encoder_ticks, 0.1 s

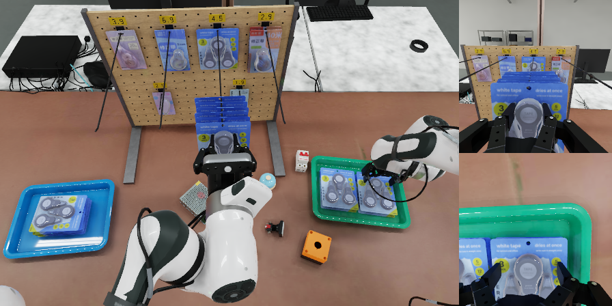R joints 22 20 -25 -135 22 152 -11, 506 -549 38, 0 1 -100, -14 -99 -1, 88. L joints 35 -80 -80 -123 -15 153 -64, 405 11 442, 98 5 -18, 5 -100 0, 47. Camera -4 -2 1010, 55 0 -84, 0 -100 0
2303,2271,1764,510,2297,3774,1920,88,2441,1133,1136,644,1878,3794,1320,47

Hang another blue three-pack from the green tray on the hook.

2303,2271,1764,510,2297,3774,1920,46,2462,1113,1127,645,1877,3817,1305,7
